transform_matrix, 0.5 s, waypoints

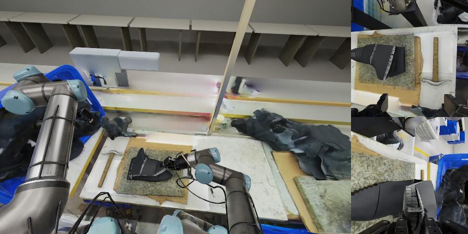R 324 34 167, 0 85 -53, -1 53 85, 21. L 400 417 390, 0 -32 -95, 0 95 -32, 87. Camera -47 -42 986, 68 3 -73, 6 -100 2
right matrix: -1.000 -0.008 -0.004 0.324 -0.008 0.528 0.849 0.034 -0.005 0.849 -0.528 0.167; gripper: 0.021
left matrix: -1.000 0.002 -0.002 0.400 0.002 0.946 -0.325 0.417 0.001 -0.325 -0.946 0.390; gripper: 0.087

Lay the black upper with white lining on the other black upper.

right matrix: -1.000 -0.005 -0.007 0.323 -0.008 0.499 0.866 0.023 -0.001 0.867 -0.499 0.138; gripper: 0.000
left matrix: -1.000 0.001 0.000 0.400 0.001 0.946 -0.324 0.417 0.000 -0.324 -0.946 0.390; gripper: 0.088
